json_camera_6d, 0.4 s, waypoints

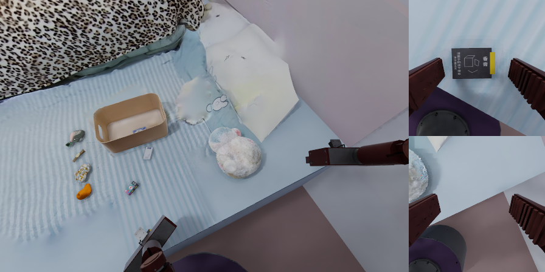R 380 77 629, 1 18 98, 100 0 -1, 76. L -183 346 660, -27 30 91, 58 -71 41, 70. Base. Head 0 60. Camera 784, 0 -50 -87
{"right": {"position": [0.380, 0.077, 0.629], "rotation": [-0.002, -0.984, 0.178, 1.000, -0.003, -0.007], "gripper": 0.076}, "left": {"position": [-0.183, 0.346, 0.660], "rotation": [-0.771, -0.637, -0.019, 0.575, -0.709, 0.408], "gripper": 0.070}, "base": [0.000, 0.000, 0.000], "head": [0.000, 1.051]}

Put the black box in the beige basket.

{"right": {"position": [0.380, 0.077, 0.630], "rotation": [-0.002, -0.984, 0.178, 1.000, -0.003, -0.007], "gripper": 0.076}, "left": {"position": [-0.189, 0.351, 0.680], "rotation": [-0.771, -0.636, -0.024, 0.576, -0.713, 0.399], "gripper": 0.058}, "base": [0.000, 0.000, 0.000], "head": [0.000, 1.051]}
